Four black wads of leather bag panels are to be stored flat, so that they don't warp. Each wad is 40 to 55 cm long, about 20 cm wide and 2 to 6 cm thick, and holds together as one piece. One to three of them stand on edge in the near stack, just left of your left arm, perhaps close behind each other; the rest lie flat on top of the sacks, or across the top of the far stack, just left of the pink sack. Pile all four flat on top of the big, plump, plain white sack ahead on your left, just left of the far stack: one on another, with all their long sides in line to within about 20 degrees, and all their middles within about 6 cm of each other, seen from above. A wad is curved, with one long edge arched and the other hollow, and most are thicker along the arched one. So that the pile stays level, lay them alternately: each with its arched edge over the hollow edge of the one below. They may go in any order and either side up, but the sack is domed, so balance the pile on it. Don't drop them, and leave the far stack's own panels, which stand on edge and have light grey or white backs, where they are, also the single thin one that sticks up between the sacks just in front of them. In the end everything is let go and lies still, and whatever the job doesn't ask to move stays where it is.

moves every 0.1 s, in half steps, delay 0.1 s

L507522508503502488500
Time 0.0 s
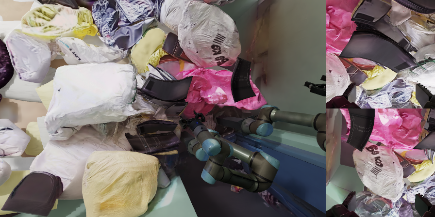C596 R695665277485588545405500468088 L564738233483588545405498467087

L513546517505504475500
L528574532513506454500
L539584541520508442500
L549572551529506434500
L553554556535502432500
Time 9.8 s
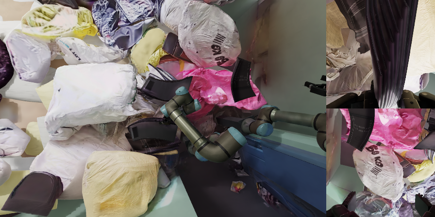C596 R695665277485588545405500468088 L522787212425548455481418446028

L363428506473514491490
L361448540485518498490
L364460560491518504490
L372474585498520511490
L374478593502520513490
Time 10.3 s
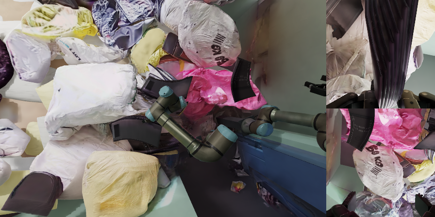C596 R695665277485588545405500468088 L491773219420542457473411462028

L383482606503520518490
L387482608502518520490
L393486613499514522490
L394488614497514521490
L402502612489506523490
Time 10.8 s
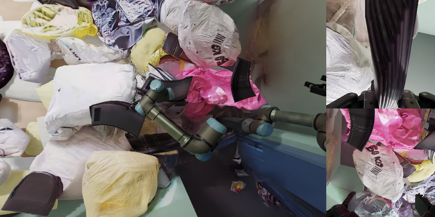C596 R695665277485588545405500468088 L464769244410530470481409464028

L408512606484500523490
L437530577478488517490
L461538547479484513490
L486530515485488505490
L496512507494496503490
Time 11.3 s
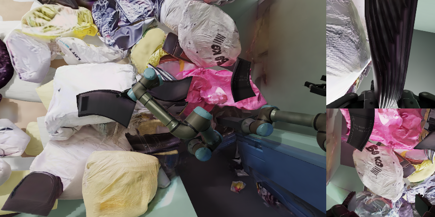C596 R695665277485588545405500468088 L448774262408513464496403476028

hold
hold
L501496498
L501496498
hold
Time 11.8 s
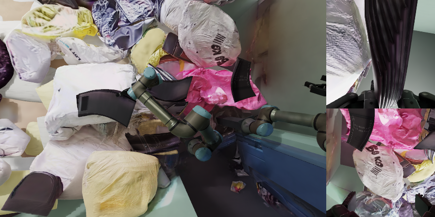C596 R695665277485588545405500468088 L448775263408512463496403478028

hold
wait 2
L499512502
L498526503498502503490
L498542503
L498550503
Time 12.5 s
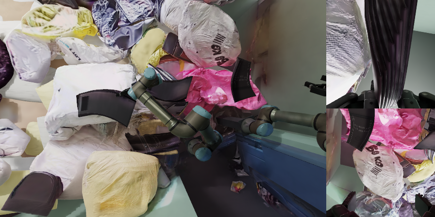C596 R695665277485588545405500468088 L448777263408511463497402478028

L498536503
L499534502
L500518500
L500514500
L500510500
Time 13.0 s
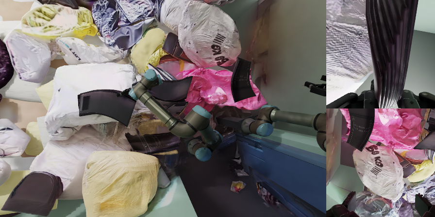C596 R695665277485588545405500468088 L448783263407510464498402478028

L500510500
L500510500
L500510500
L500510500
L500508500
L500506500
L498506499
L498506499
L500506500
L500506500
L500506500
L498506499
L498506499
L498506499
L501502498498500499540
L501498498498500499540
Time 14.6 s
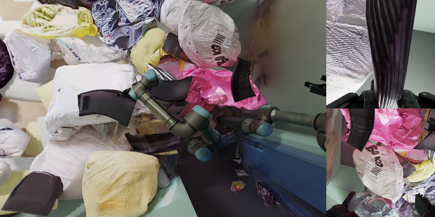C596 R695665277485588545405500468088 L448783263407510464498402479028

L501498498498500499540
L500498500500500500540
L500498504504500500538
L501498510508500498525
L503500518512500495513
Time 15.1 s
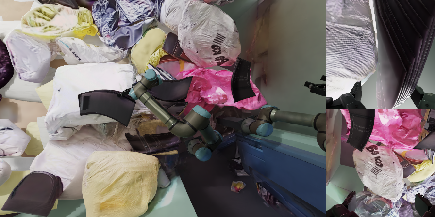C596 R695665277485588545405500468088 L448783263407510464498402478080

L508502523513502494500
L516494540518502492500
L525486556522500490500
L533486567510518490500
L536492562496538491500
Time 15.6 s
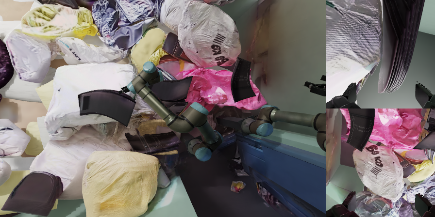C596 R695665277485588545405500468088 L451781271408520467492406466087

L547498539484554495500
L553500524481554501500
L572512500479552509500
L582514490476550514500
L602522471475546520500
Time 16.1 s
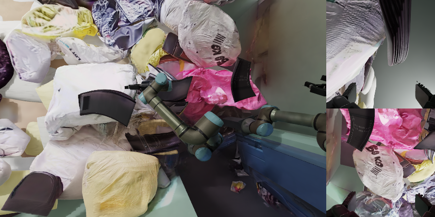C596 R695665277485588545405500468088 L464782278402519502481403484087

L611526460473544523500
L625540443471540527500
L630546435470536529500
L630560423471530527500
L625568420473524526500
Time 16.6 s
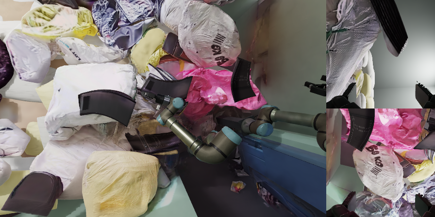C596 R695665277485588545405500468088 L491790266405504531499400510087

L614580418475518523500
L608590417476514521500
L602604425482514511500
L600612435486514504500
L604622461497520494500
